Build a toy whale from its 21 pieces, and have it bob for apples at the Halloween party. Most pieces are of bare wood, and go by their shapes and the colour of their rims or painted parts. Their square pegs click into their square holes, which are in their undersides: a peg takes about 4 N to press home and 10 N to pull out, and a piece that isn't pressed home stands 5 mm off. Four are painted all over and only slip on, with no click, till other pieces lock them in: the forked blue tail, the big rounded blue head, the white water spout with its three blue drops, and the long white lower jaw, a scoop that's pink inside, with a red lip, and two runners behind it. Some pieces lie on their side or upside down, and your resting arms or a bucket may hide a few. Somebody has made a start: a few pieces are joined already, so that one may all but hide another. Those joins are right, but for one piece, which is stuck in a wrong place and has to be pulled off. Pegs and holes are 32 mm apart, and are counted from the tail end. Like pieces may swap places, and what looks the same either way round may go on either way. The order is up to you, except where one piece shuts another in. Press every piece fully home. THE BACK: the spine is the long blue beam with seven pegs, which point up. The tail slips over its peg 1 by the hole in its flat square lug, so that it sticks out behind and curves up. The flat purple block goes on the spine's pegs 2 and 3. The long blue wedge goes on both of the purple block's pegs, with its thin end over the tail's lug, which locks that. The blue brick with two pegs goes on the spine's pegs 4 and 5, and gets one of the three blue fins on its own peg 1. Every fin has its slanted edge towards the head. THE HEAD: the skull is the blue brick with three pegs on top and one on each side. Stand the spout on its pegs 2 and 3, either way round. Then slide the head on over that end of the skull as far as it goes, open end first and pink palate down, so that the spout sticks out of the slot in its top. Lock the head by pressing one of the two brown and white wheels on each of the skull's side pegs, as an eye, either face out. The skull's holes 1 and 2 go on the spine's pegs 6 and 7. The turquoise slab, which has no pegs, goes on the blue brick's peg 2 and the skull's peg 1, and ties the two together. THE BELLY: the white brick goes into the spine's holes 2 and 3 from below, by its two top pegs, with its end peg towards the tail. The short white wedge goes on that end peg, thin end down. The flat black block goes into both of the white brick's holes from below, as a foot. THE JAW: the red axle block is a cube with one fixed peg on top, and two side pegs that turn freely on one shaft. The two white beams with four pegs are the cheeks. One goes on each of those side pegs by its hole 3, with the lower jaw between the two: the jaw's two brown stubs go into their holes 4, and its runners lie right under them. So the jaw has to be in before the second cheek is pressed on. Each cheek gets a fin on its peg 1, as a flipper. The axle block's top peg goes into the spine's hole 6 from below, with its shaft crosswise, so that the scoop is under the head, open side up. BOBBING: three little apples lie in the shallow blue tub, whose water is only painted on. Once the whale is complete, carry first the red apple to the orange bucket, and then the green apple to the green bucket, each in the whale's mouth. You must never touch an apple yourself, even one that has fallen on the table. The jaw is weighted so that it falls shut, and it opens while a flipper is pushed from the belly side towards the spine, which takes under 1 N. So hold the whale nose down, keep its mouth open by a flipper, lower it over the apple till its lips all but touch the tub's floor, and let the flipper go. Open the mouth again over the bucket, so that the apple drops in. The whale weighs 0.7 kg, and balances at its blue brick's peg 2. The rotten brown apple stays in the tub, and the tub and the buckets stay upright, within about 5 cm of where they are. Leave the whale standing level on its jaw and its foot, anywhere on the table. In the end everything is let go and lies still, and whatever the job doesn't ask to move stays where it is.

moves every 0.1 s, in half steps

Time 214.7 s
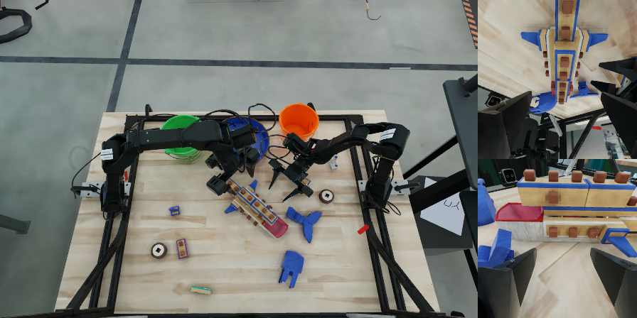C564 R523746331437541434426495568062 L495716329535587464568502573079

L497534418495530499500
L483562344488558496500
L455586286483578491500
L417596261480590491500
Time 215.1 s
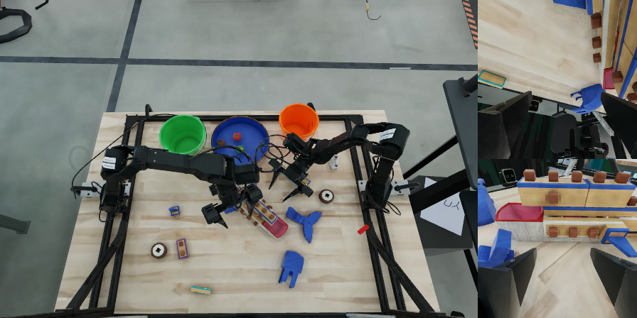C564 R523746331437541434426495568062 L489729298520581445592504539079

L381592271477590493500
L362578305477584493500
L369560357480566494500
L411536418486540497500
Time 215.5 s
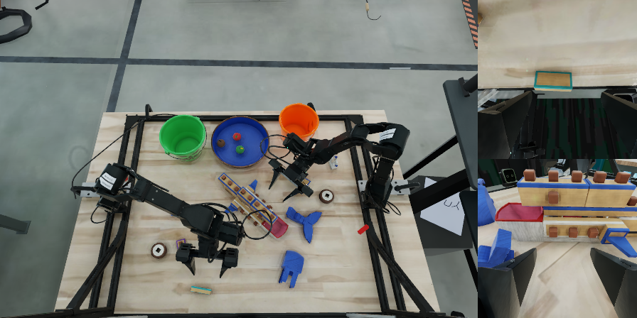C564 R523746331437541434426495568062 L464743263490571431599502487079

L463514469495516499500
L495502496
hold
hold
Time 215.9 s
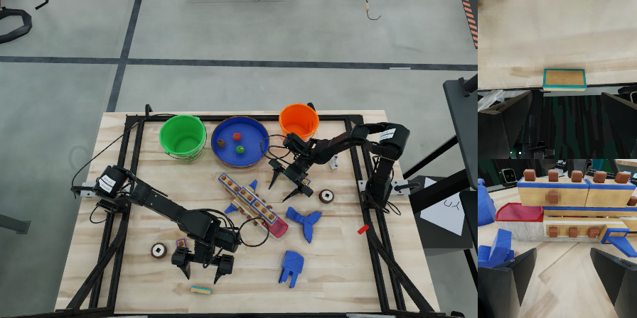C564 R523746331437541434426495568062 L462744261488570430599501484079

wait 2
L499508494
L497516483
L497522479
L499514487
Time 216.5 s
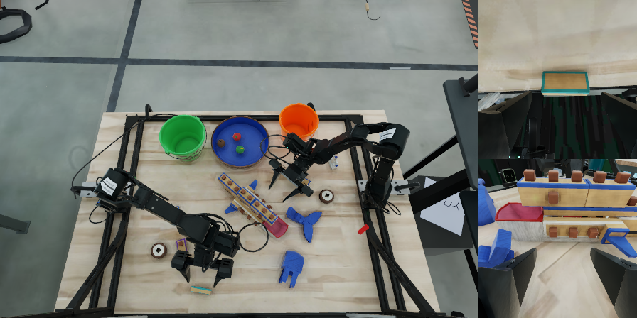C564 R523746331437541434426495568062 L461747258487570430599501483079

L497514488
L499514487
L497514488
L498512489
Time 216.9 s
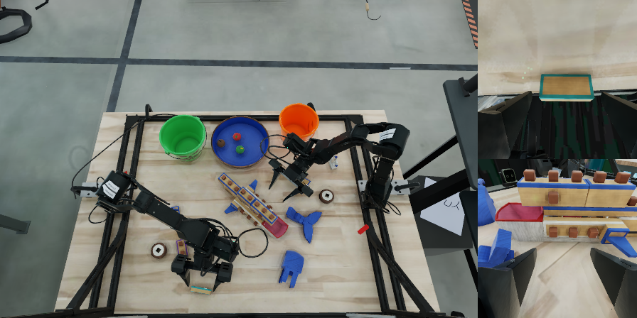C564 R523746331437541434426495568062 L461749256487570430599501483079

L497512488
L499510491
L498506492
L501502497500500500468
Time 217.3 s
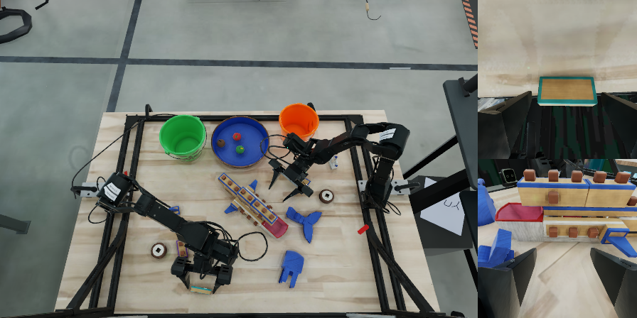C564 R523746331437541434426495568062 L461751254488570430599501483074

L500502500500500500468
L500500500500500500479
L500502500500500500486
L501500502500500500486
L498500501500500500486
L497470499
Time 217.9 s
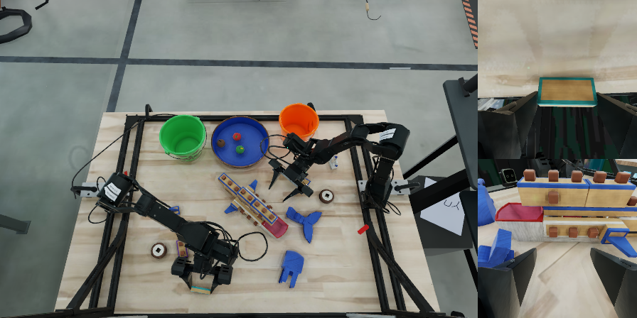C564 R523746331437541434426495568063 L461750254488570430599501484063

L498440501
L502452499
L500484500
hold
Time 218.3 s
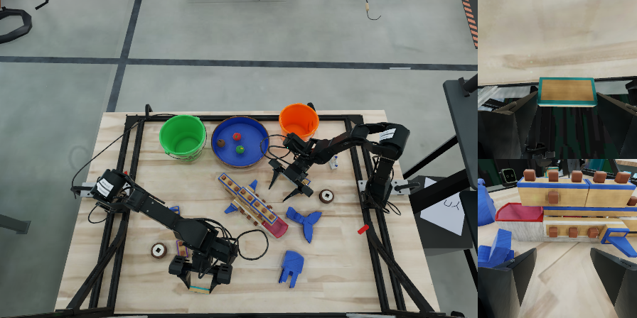C564 R523746331437541434426495568063 L461743254488570430599501484063

hold
hold
L503502501501500497490
L511502507505500492490
L523504519512502486490
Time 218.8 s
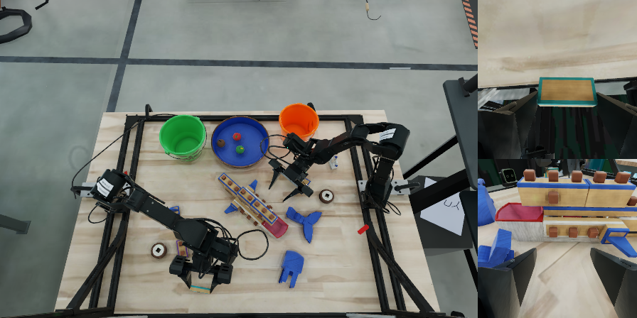C564 R523746331437541434426495568063 L462744255490572432599498483063

L535504530519502477490
L545504540525504468490
L553504550530504465490
L560498562537506461490
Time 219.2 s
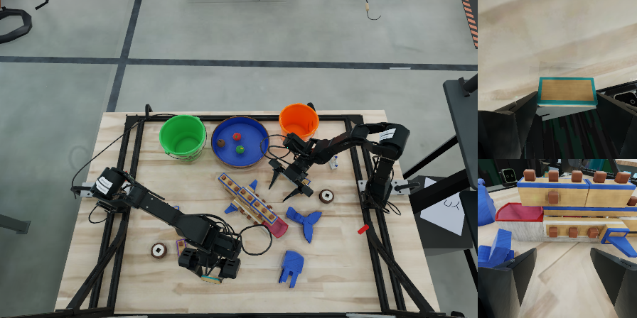C564 R523746331437541434426495568063 L471745264504584446596482478063

L562494572544508460490
L566486582548508459490
L565478589552510462490
L563468597557510466490
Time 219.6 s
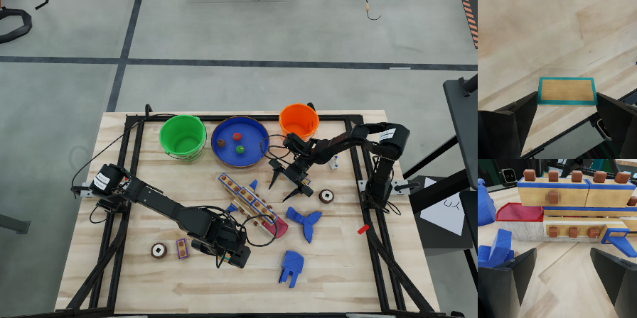C564 R523746331437541434426495568063 L484743280524594475586467461063

L558460605560508468490
L552454609562508472490
L542448605561506477490
L536440602560506483490
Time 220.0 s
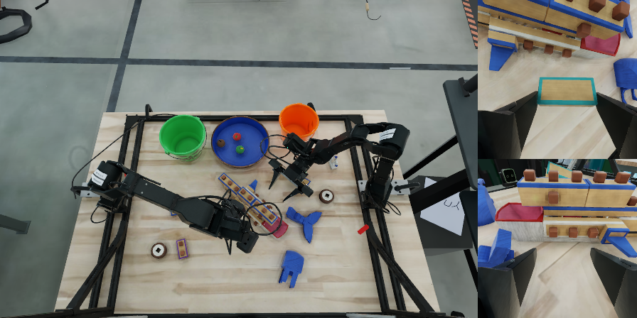C564 R523746331437541434426495568063 L493733301540591512577473442063

L527436596557504487490
L518438587553502491490
L512440579548500494490
L508446568542500496490
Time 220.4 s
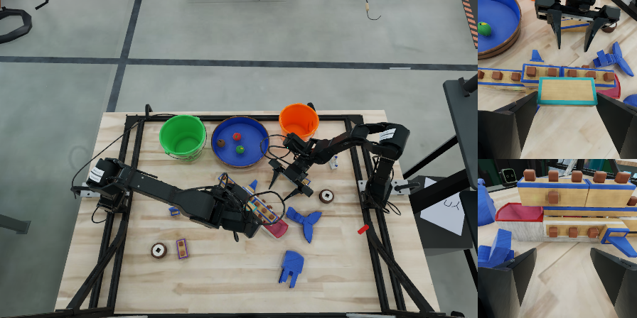C564 R523746331437541434426495568063 L497721318546579541574491434063

L504454554534498498490
L501464537525498499490
L501478521514500501490
L499492510
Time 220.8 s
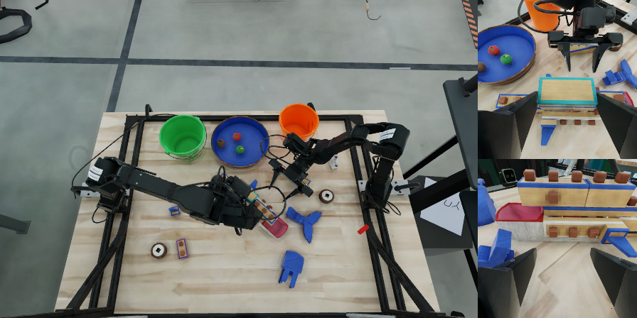C564 R523746331437541434426495568063 L498715324546571552574501433063

hold
hold
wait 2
L516516500
L544548499
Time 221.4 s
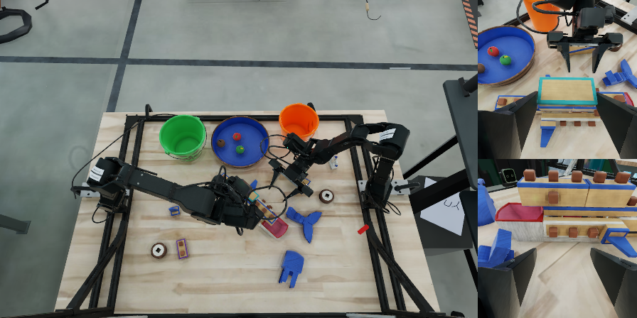C564 R523746331437541434426495568063 L500717324546571553574501433063

L549560501
L528536500
L507510500
hold
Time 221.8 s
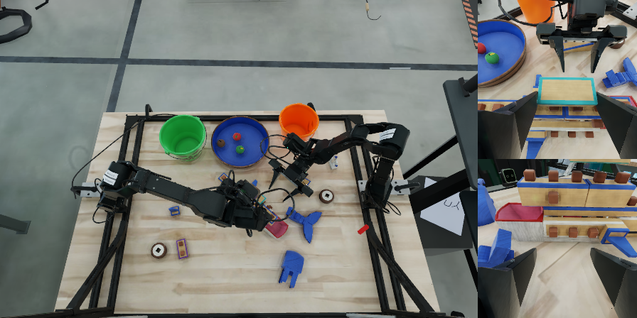C564 R523746331437541434426495568063 L505724325546571553574501433063

hold
hold
L497504495
L489514486
L488516484498500501490
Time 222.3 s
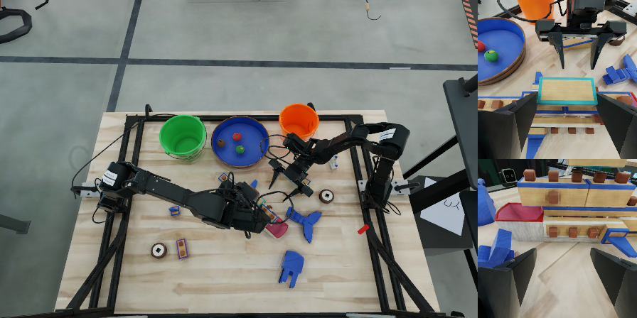C564 R523746331437541434426495568063 L504725323546572552574502433063

L493510492
hold
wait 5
L500502500
L502506499501500497490
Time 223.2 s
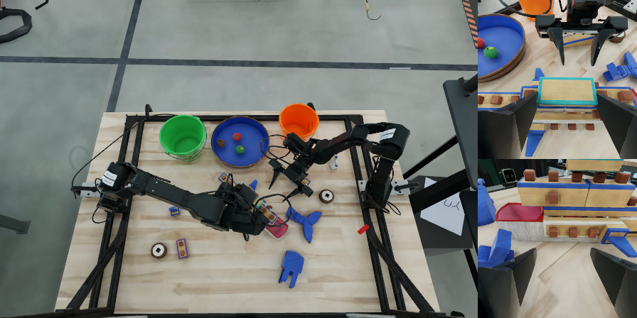C564 R523746331437541434426495568063 L503726322546572552574501433063

L502512499
L502516499
L500510500
L498514501499500503490
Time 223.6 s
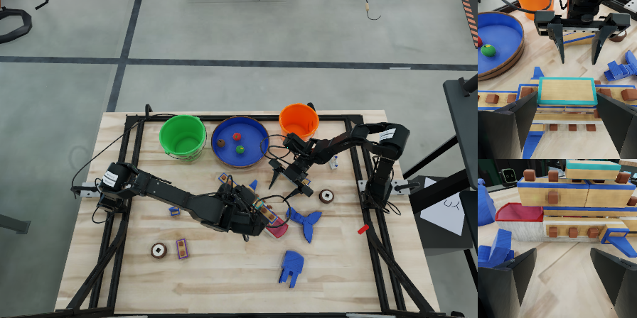C564 R523746331437541434426495568063 L503728322547571552574501433063

L496512500
L495516499500500504490
L495516499
L496516500500502507490
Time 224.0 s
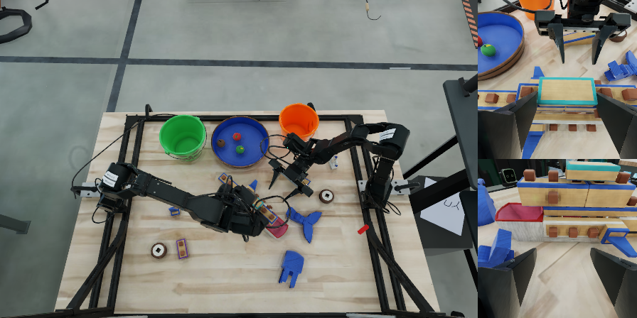C564 R523746331437541434426495568063 L503729322547571553574501433063

L496518498
L495518499
L493520500500500504490
L492522498500502507490
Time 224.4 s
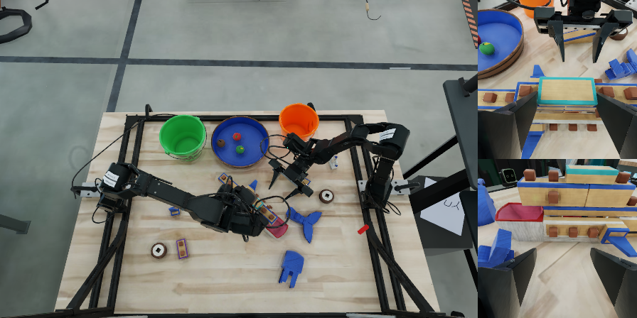C564 R523746331437541434426495568063 L503730322547571552574501433063

L495518499499500505490
L493518500500502507490
L493522500500502507490
L492524498500502507490
L500500500500500500490
L500500500
L497510499
L497512499
L497504499501500502514
L502496499499500498509
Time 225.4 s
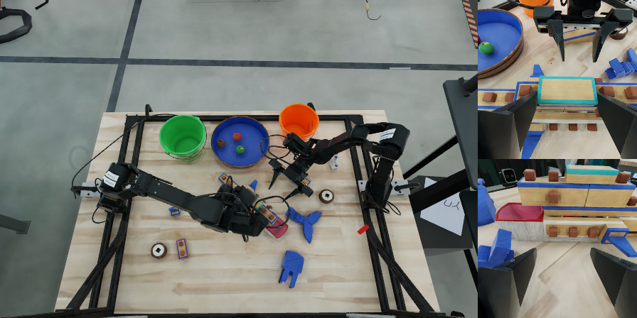C564 R523746331437541434426495568063 L503730322546572552574501433068

L498492497500500500506
L490486492
L489482486
L487480487
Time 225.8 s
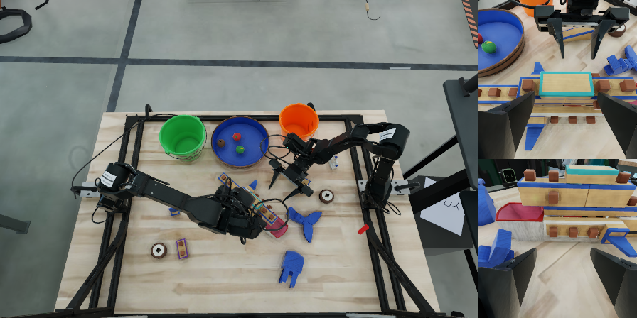C564 R523746331437541434426495568063 L501728320546572552573502432071

L487480487500500500480
L487480487500500500480
L493488492499500498488
L498494497
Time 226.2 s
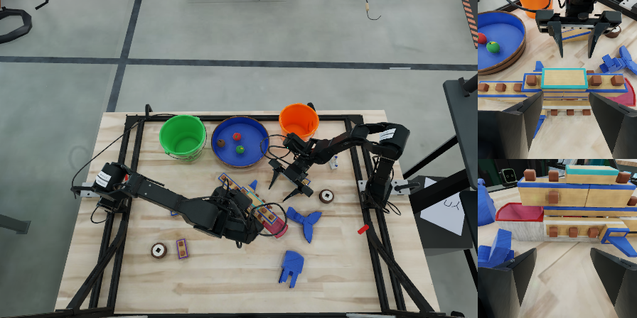C564 R523746331437541434426495568063 L499725318547572551573501432052

hold
hold
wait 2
L499500498501500502500
L495504496501506506500
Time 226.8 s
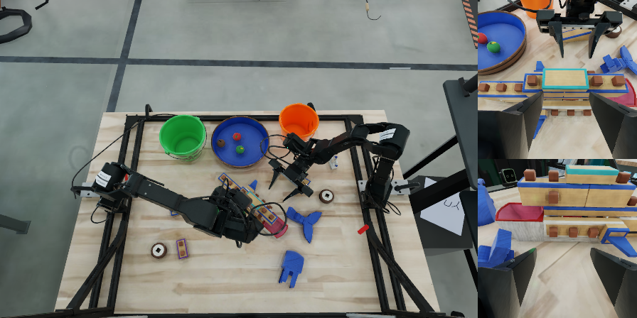C564 R523746331437541434426495568063 L499725318546572551573501432052

L491508489503514510500
L484514484505520516500
L478516478506526522500
L472520473507532526500
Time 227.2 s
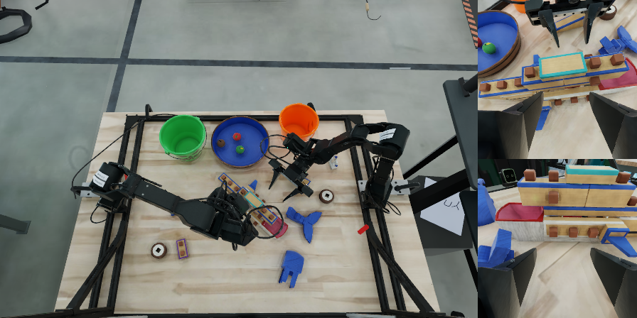C564 R523746331437541434426495568063 L495727315545576547562511422052

L467522468509538530500
L462526464510544532500
L457526463510548532500
L451528462509554534500
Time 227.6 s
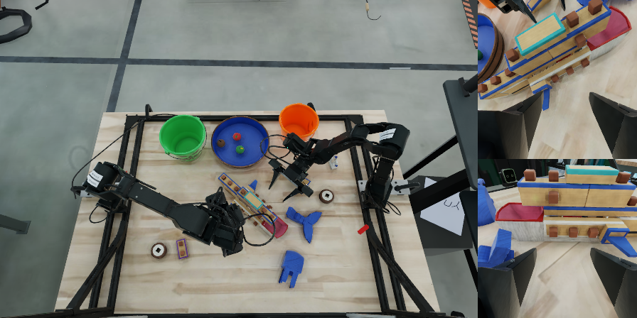C564 R523746331437541434426495568063 L488732308540584537531526408052

L449528461509556534500
L444526461509558534500
L440528462509562534500
L436526464506562534500
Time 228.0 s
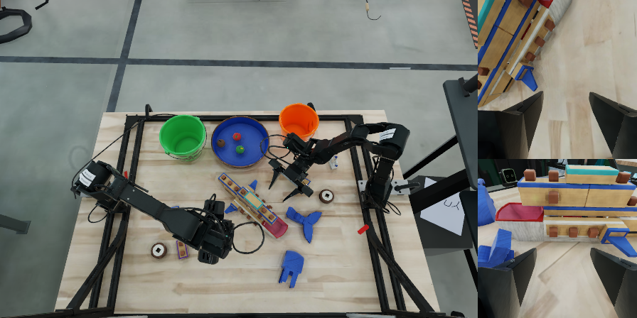C564 R523746331437541434426495568063 L477736300532591526485532406052

L433524466505564532500
L434522467504562530500
L435522469503562528500
L434520472500562528500
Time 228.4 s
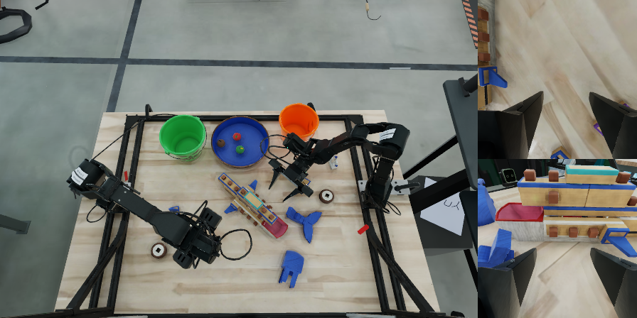C564 R523746331437541434426495568063 L464741294521597515441525423052

L436516475498558524500
L437516477499554522500
L444512480498550520500
L449510484497546518500
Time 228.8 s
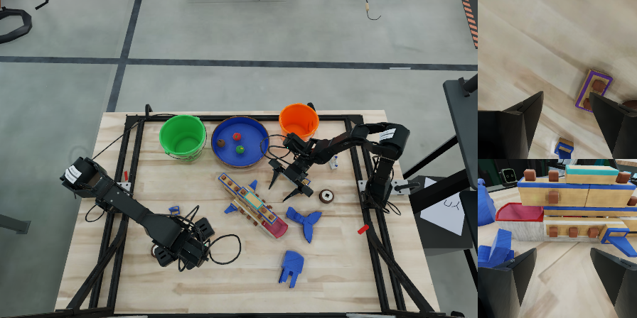C564 R523746331437541434426495568063 L453743289510599507415512449052

L455508487498540515500
L461508489496534512500
L469506491496528509500
L477504493497520507500
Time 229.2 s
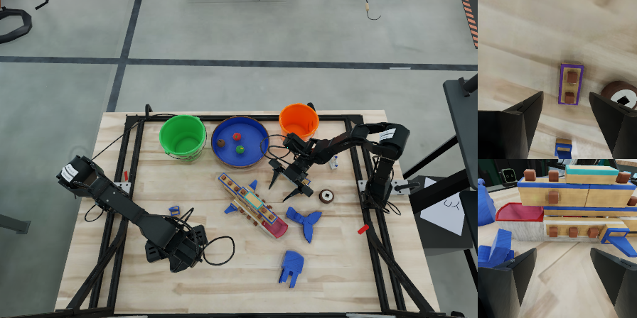C564 R523746331437541434426495568063 L446744287503600502405503469052

L486502497499512505500
L493500500
hold
hold
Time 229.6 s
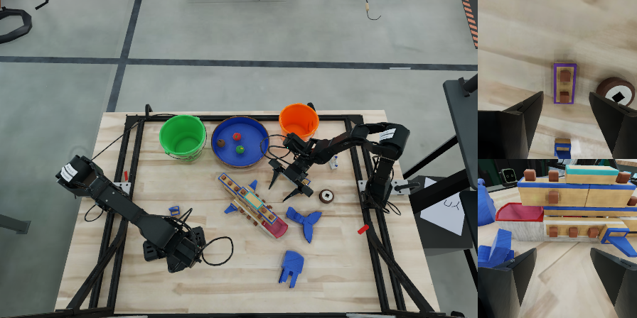C564 R523746331437541434426495568063 L444744287501600501404501472052

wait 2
L502508499
L502516499
L499518498
L499518498
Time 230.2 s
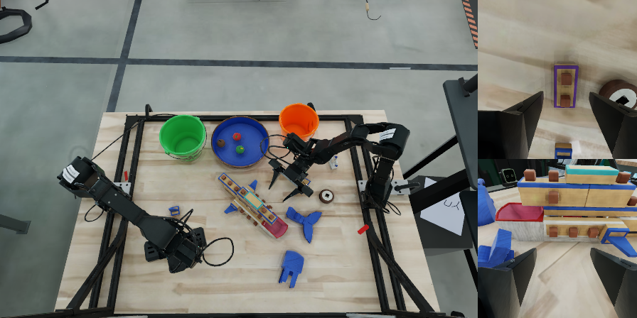C564 R523746331437541434426495568063 L445747286501600501404501473052

L500516500
L501512502502500499500
L500510500
L500512500
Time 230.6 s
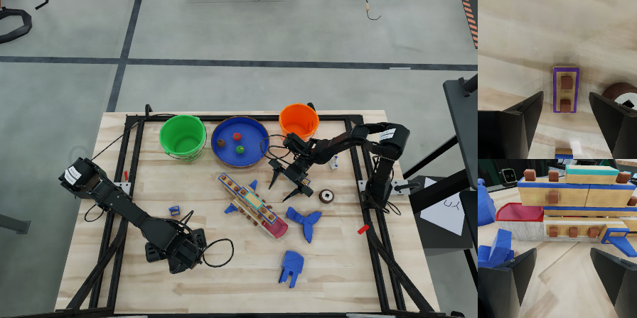C564 R523746331437541434426495568063 L445749286501600501404502473052

L498512501
L498510501
L498510501
L500510500
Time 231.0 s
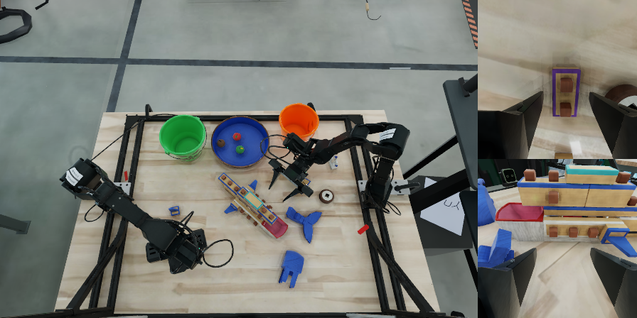C564 R523746331437541434426495568063 L444751286501600501404502473052

L498512501
L498512501
L503510501
L500510500
